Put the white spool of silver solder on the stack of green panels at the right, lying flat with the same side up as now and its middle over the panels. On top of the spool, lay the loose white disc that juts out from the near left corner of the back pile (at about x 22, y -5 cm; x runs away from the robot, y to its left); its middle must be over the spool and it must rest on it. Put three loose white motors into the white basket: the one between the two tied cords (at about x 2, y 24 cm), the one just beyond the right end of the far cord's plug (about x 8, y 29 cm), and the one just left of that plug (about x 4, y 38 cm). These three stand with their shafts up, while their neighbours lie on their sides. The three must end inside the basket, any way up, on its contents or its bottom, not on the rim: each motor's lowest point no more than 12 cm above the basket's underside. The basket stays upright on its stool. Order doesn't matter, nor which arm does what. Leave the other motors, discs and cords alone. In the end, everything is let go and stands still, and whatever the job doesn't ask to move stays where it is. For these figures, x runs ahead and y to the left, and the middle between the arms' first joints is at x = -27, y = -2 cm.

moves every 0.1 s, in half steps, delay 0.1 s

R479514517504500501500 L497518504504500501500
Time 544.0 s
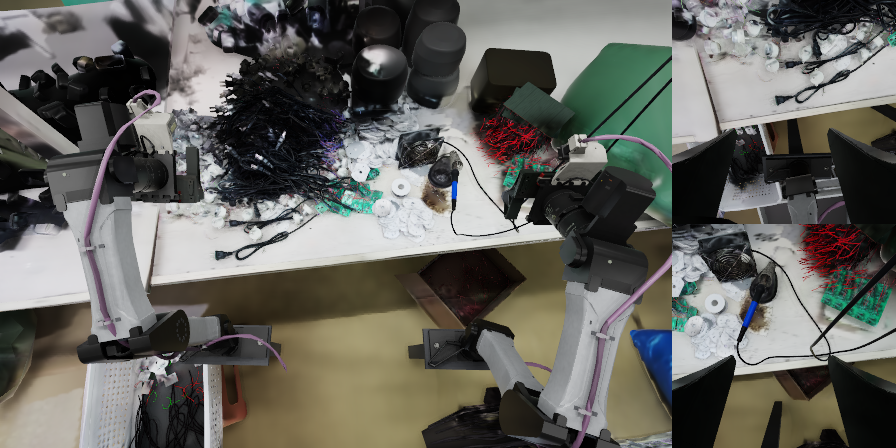C568 R598655324501553585600500499087 L422655325502586551600499496087

R458526534508502501500 L495536505510500502500
R463528526504504503500 L498530500508500501500
R468530525503510505500 L499522494510500502493
R464526535510512504500 L496520499516500503493
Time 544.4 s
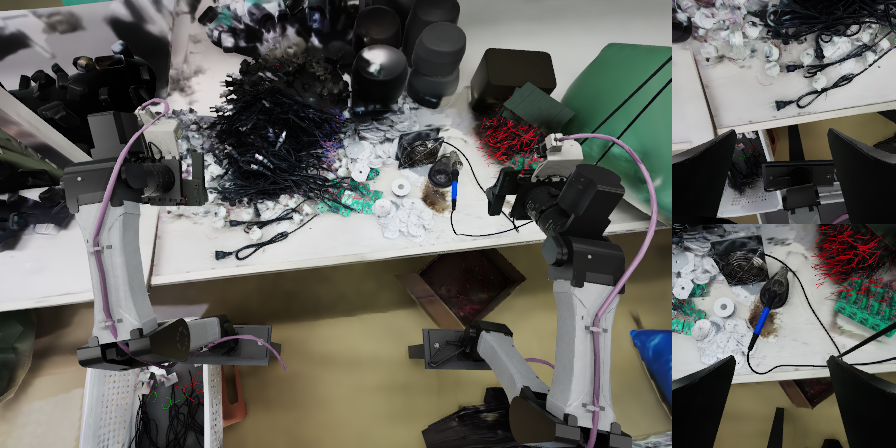C568 R591659329497551586600501503087 L422661327502585552600500496086

R453534539510512504500 L496528497516500503495
R455540539507514505494 L494536497516500503494
R457542542507516505494 L492540499516500503495
R458548544506514503500 L492542499516500503500
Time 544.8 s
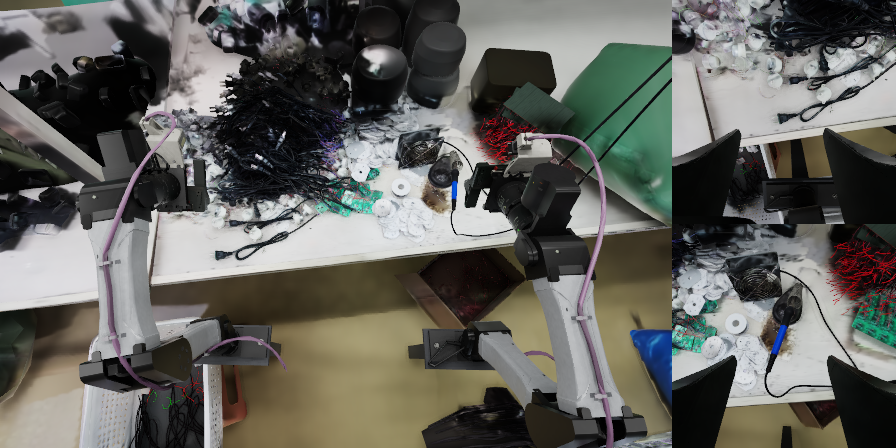C568 R581663337497544590600502503083 L421667328501581559600502497078

R456548544506514503500 L494542499516502503495
R456546544508514501500 L494542501516502503495
R456546544508514501500 L496542501514502502500
R458548544506514501500 L496542501514502500494
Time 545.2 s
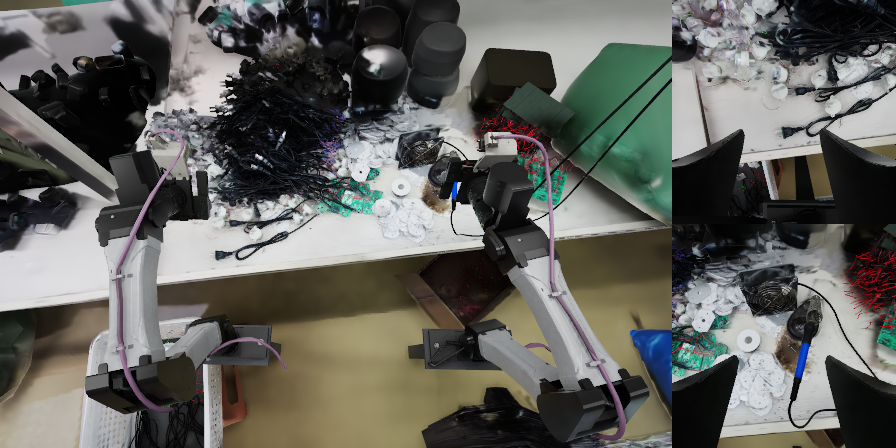C568 R571669345497539592600503501081 L420676329498576566600504498072

R456548544506514501500 L496544501516502501494
R457546542508512501500 L496542501516502501500
R457548542508512501494 L498542502516502501495
R457550542506512499494 L498544502516502501495
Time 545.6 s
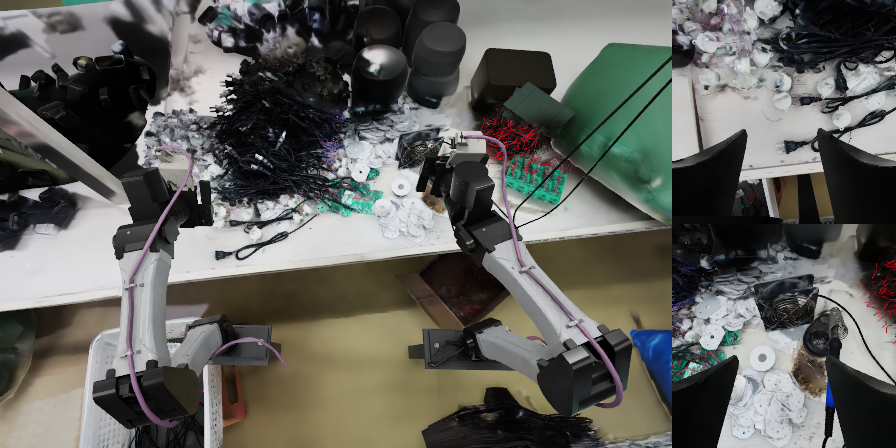C568 R561676353499533594600504500080 L418685330497570571600505499066

R457552542506510499500 L498544502514502500500
R459558538506510499500 L496544501514502500495
R466564537507510497500 L495544503516502501495
R468568535505510497500 L496544501516502501500
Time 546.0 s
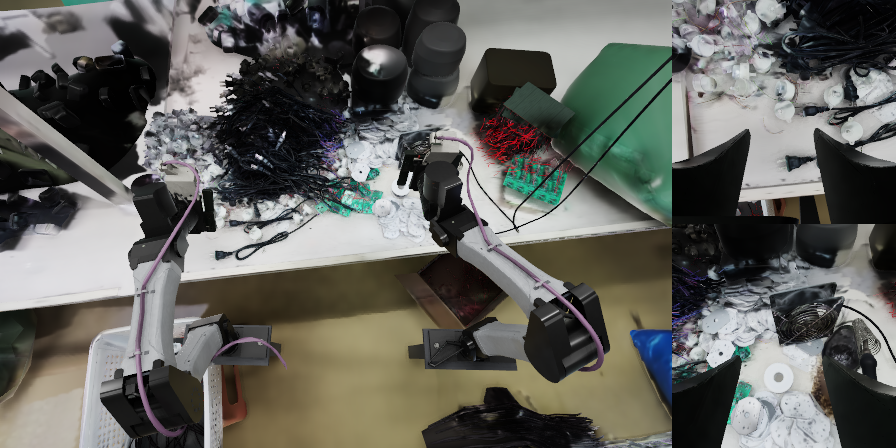C568 R552683362501527596600505498076 L417694332496564577600506500060

R481580527501508496500 L498542502514502500495
R493582521499506496500 L500536502512502500495
R502578514498506498500 L500530502510502500500
R502564511 L500522502510502500500
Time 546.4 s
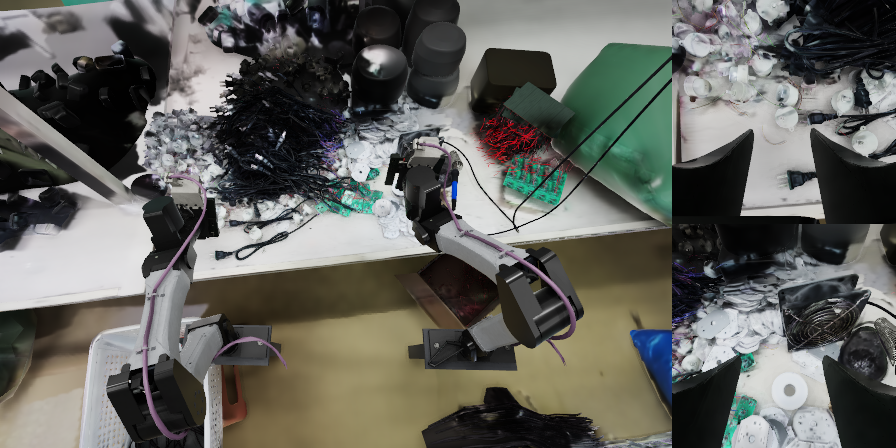C568 R548694367503524597600505496076 L416702332495558581600507501054

R507554505 L500518502508502499500
R510544504 L500516502506502499500
R510540502 L500514502506502499500
R508536501 L500512500
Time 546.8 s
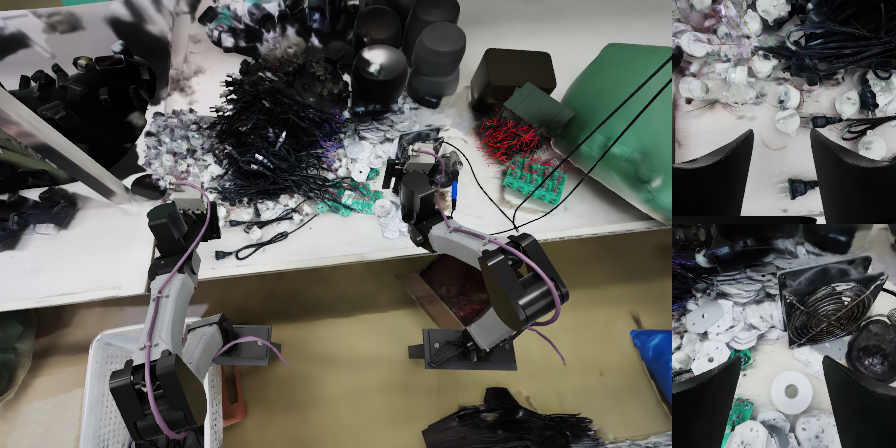C568 R547702368503524597600505496076 L416705333495554584600507502054

R508532501 L500514500504502499500
R508530501 L500510502
R508530501 L500512500
R510530502 L502510500504502499500
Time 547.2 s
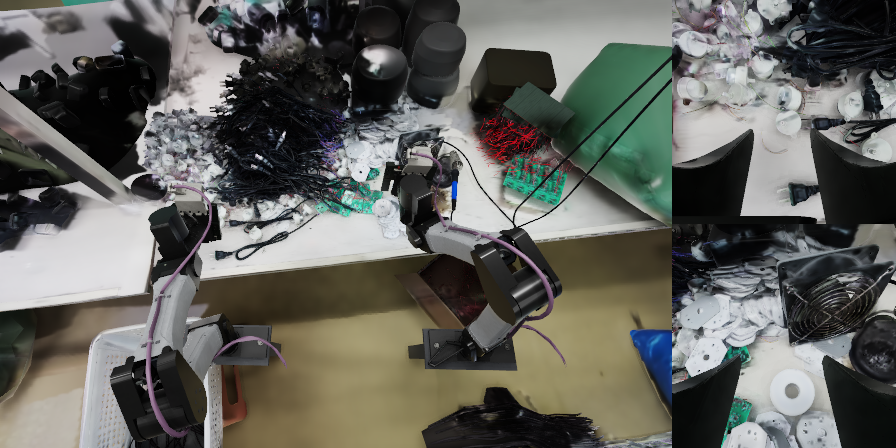C568 R547705369503524597600505496076 L415707333495553585600507502054

R510526500 L502508500
R512520500 L502506500
R512514500
R510512500
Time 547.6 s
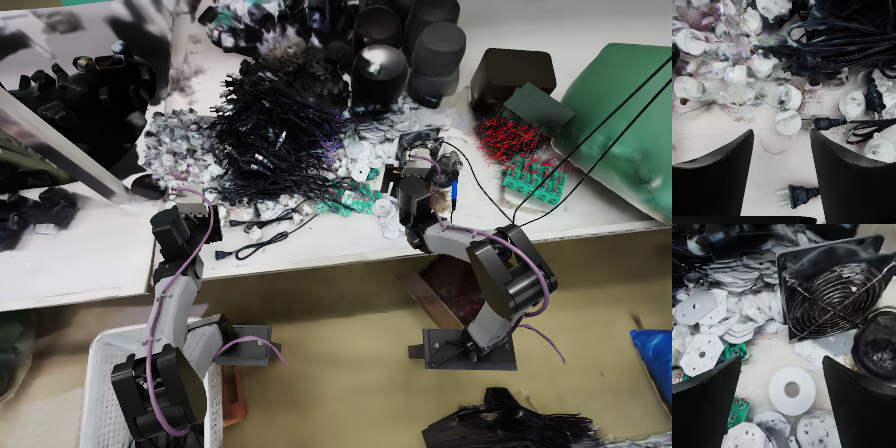C568 R547708369503525597600504496076 L415708333494552585600508502054

R510512500
R510512500
R508510499
R506506501
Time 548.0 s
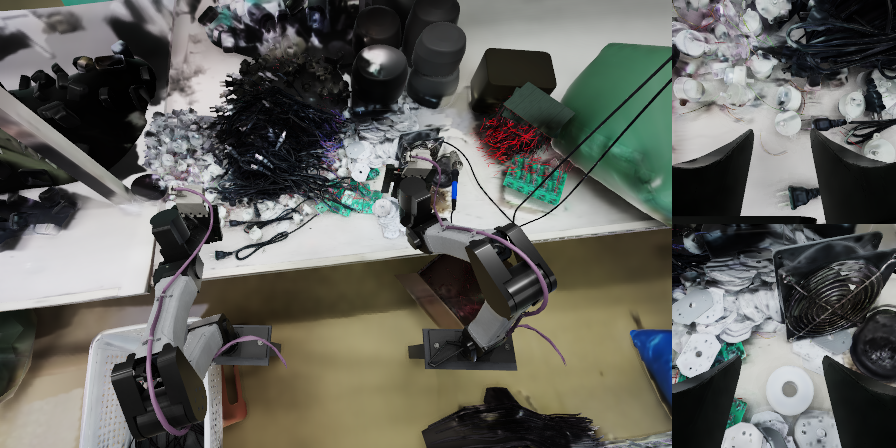C568 R548709369504525597600504495076 L415708333495551586600507502054

hold
hold
hold
hold
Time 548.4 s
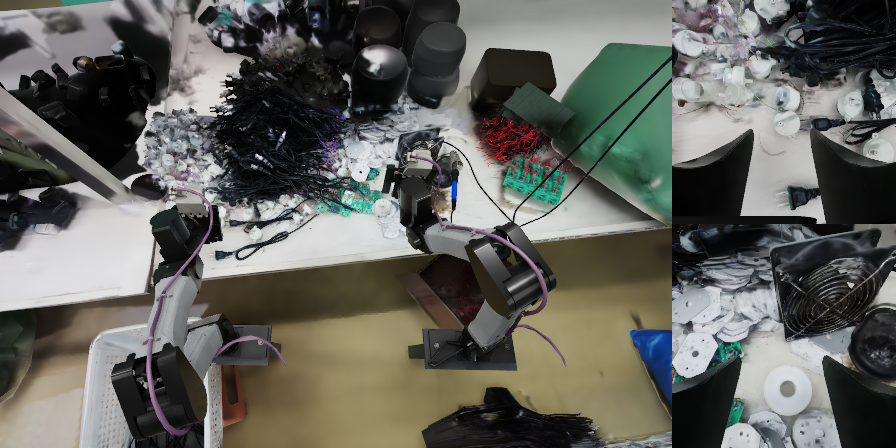C568 R548709369504525597600504495076 L416708333496551586600507501054

R502514498498500498500 L499512504492500499500
R503530494495500495500 L499526508487500496500
R505542493493500495500 L498532512481502495500
R505544495493500495500 L497524520483502495500
R503538496493500495500 L496512528487502496500
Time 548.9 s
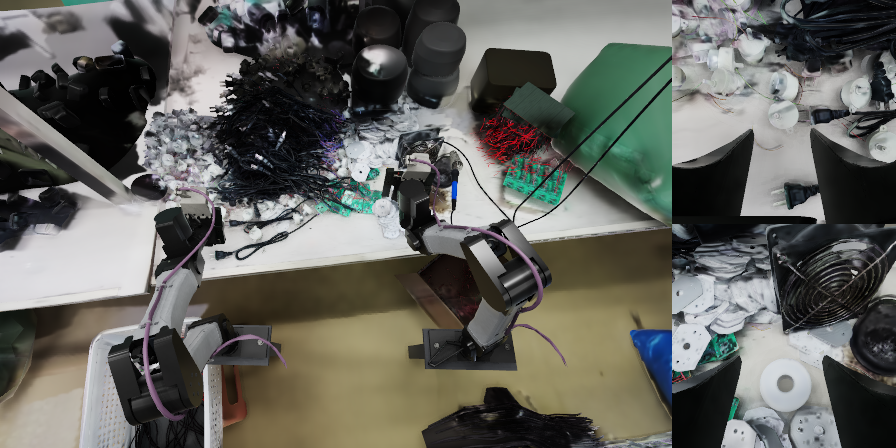C568 R548714368504527596600503495076 L416716332498560580600503500054

R502536498495500495500 L495510530490502498500
R500522500 L496500524
R500520500497500495500 L498500524496502499500
R500518500 L497494528498502500500
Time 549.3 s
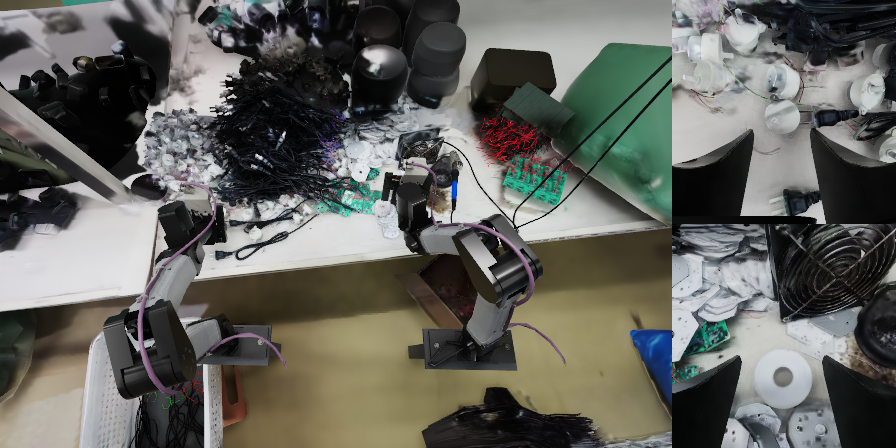C568 R549720368505530595600501495076 L416721334500567574600501500054

R500518500 L497496528496502499500
R500512500 L498492526
R502512498497500495500 L498490524500502500500
R500512500 L500492524498502500500
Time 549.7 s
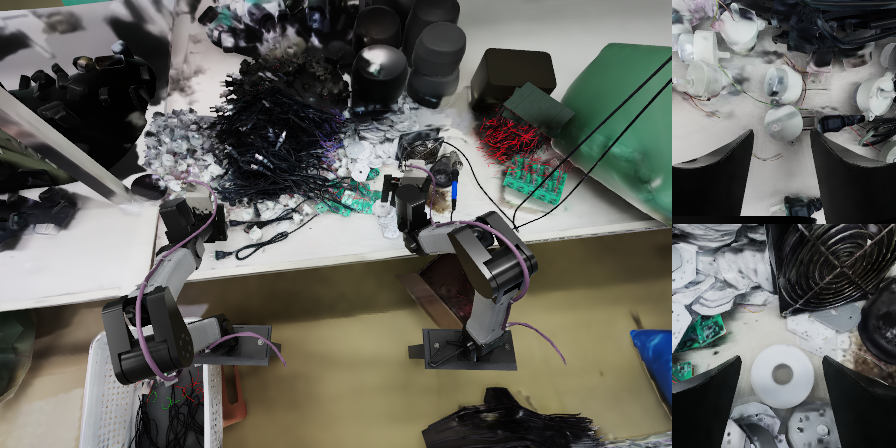C568 R549722368505531595600500495076 L415724335500570571600500500054

R500514500 L500494526
R500516500 L500496524498502500500
R500508502 L498494522
L498484524
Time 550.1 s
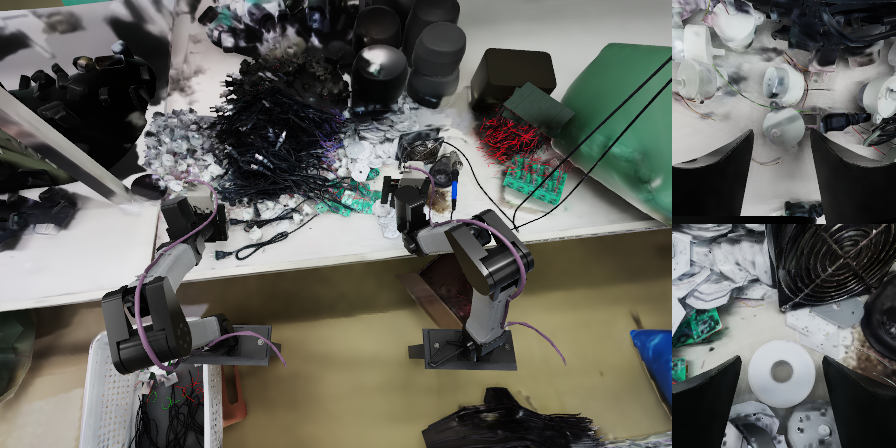C568 R549725368505532595600500495076 L415727335501573569600498500054

L498480522
L498478522
L498480522
L498480522
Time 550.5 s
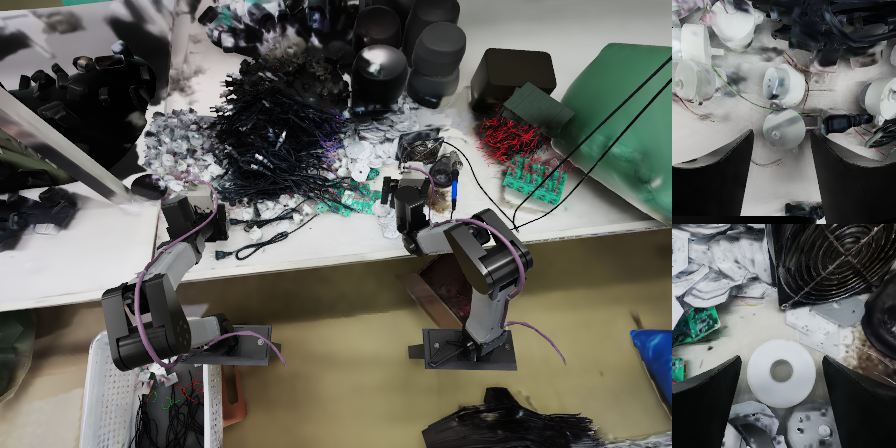C568 R549725368505532595600499495076 L415727336501573569600498500054

L499484518
L502490511
L504498503
hold
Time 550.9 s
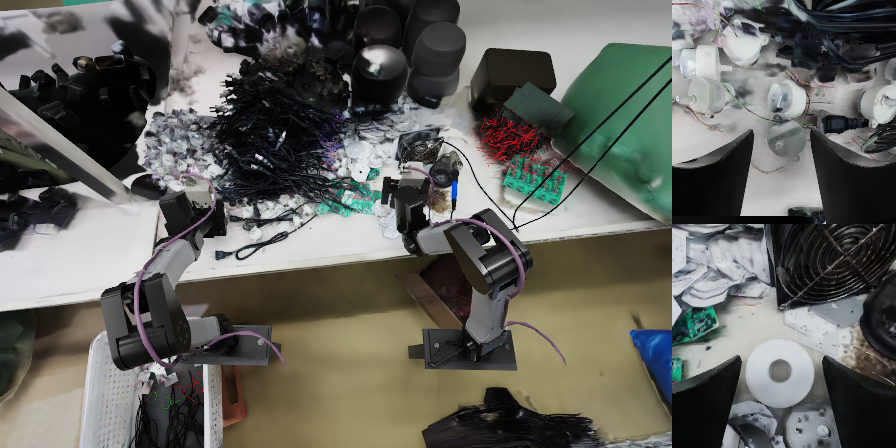C568 R549725368506532595600498495076 L415725338501571570600499499054

hold
hold
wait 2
R500498502498500500460 L498500500498500500460
R500498502498500500460 L498500500500500500460
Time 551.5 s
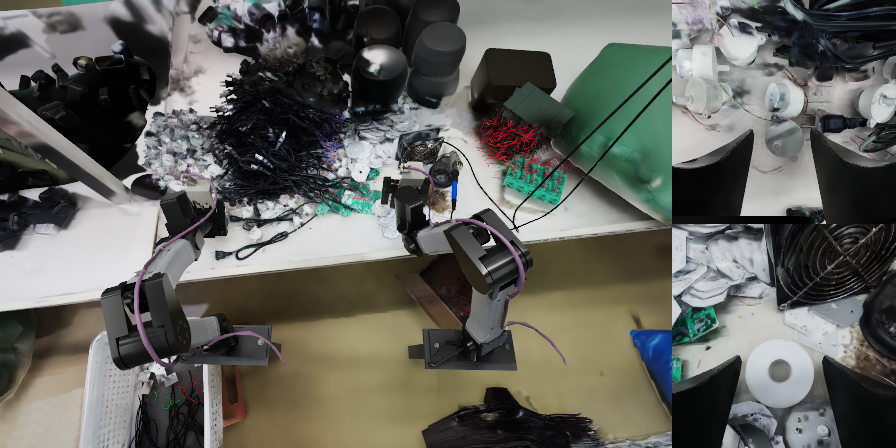C568 R549725368506532595600498495067 L415725338501572570600499499045

R498496502500500500460 L500500500500500500465
R498496502500500500460 L500500500500500500469
R498498502500500500460 L500500500500500500469
R500496502500500500460 L500500500500500500469
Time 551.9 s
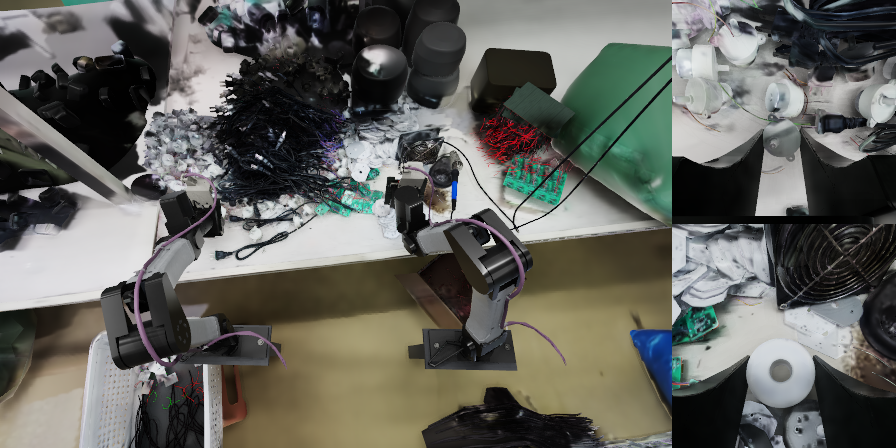C568 R549725368506532594600498495056 L415725338501572570600499499033

R497498508 L500484500506500501490
R493498515 L500468500512500504490
R493500519 L500450500517500505490
R491500519 L500444500519500505490
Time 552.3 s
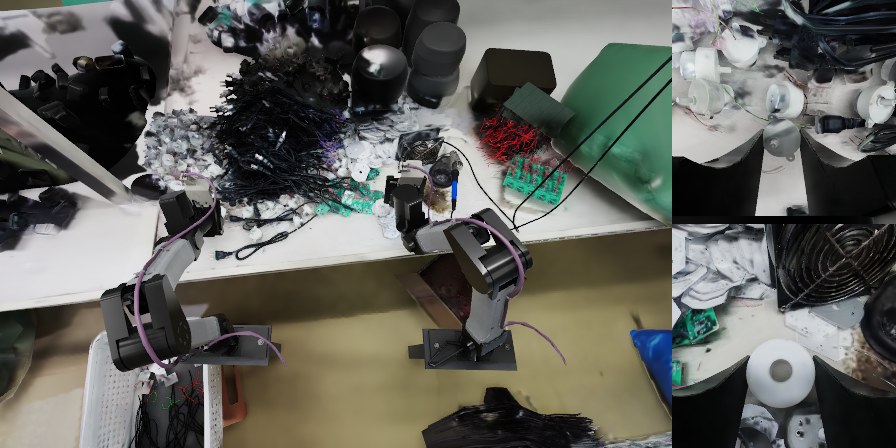C568 R549725369506533594600498494056 L415722339501570572600500499033

R493500515 L501454494517500505490
R496500513 L502470490512500504490
R496502510 L502480486508500503490
R497500508 L505488485506500503490
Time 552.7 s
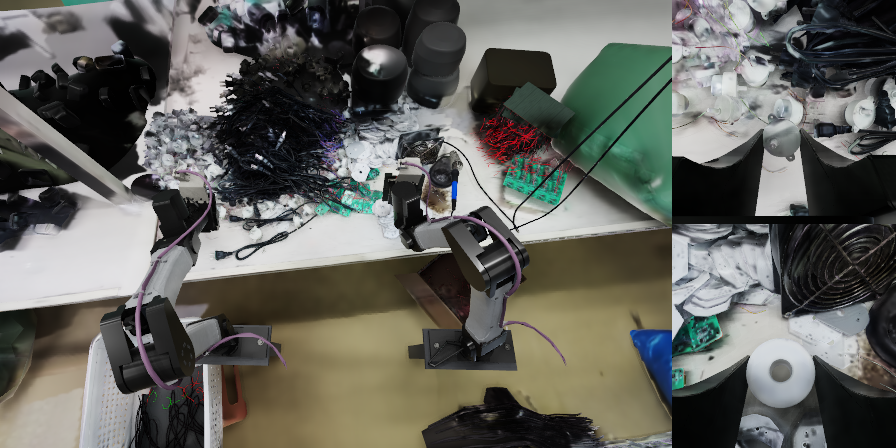C568 R548725370506533594600498494056 L414713341499562579600503499033

R499502506 L503492484504500503490
R499502506 L505494485504500501490
R499502506 L505494485504500501490
R499500504 L503494484504500503490
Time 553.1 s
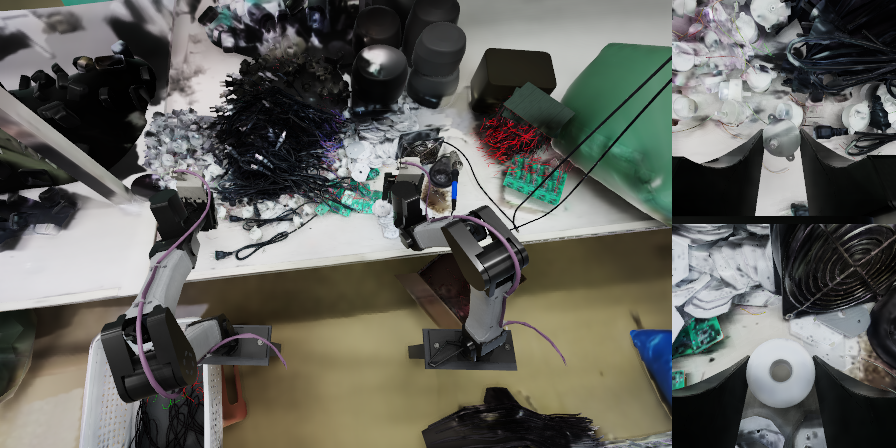C568 R548725371506532594600498494056 L414710341498558581600504499033

L503500484
L505506485
L505512483
L503512482
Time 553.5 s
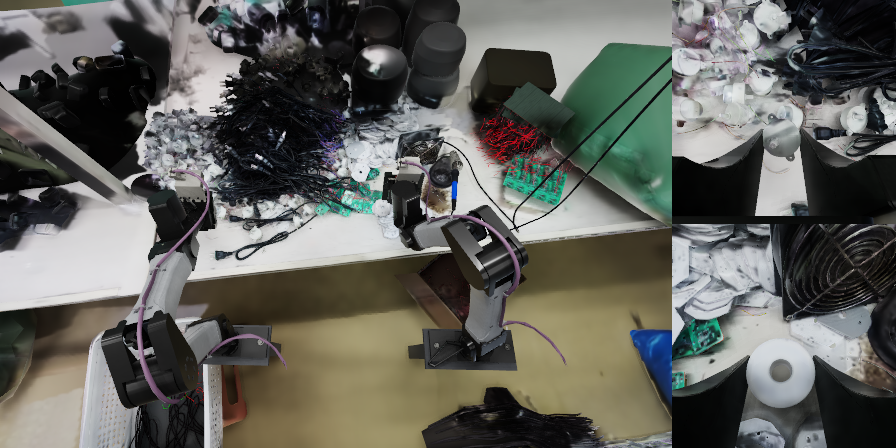C568 R548725371506532594600498494056 L414708341498557582600505499033

L503512484
L503510484
L502508488
L501504492
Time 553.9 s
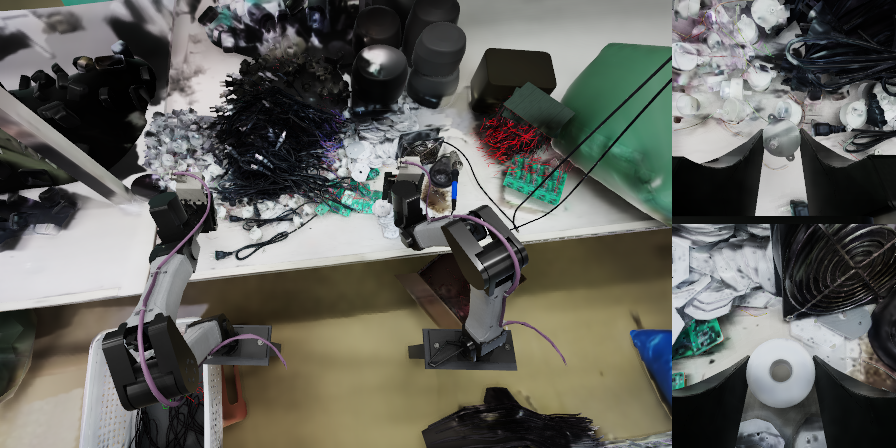C568 R548725371506532594600498495056 L415709339498557582600504499033

L501504496
hold
hold
hold
